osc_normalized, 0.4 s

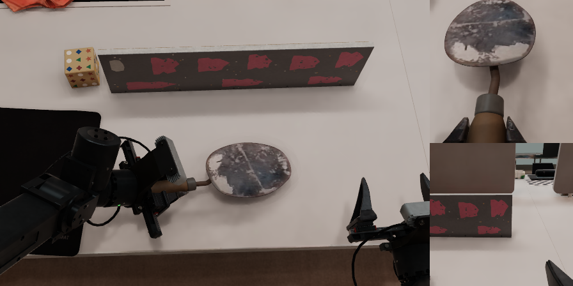R 246 -286 163, 100 6 -1, 6 -100 -3, 87. L 282 51 75, 23 -74 -63, -95 -31 3, 29. Camera 7 6 856, 41 -3 -91, -3 -100 1

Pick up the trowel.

[0.000, 0.000, 0.000, 0.000, 0.000, 0.000, -1.00, 0.001, 0.006, -0.001, 0.009, -0.006, 0.022, 1.00]
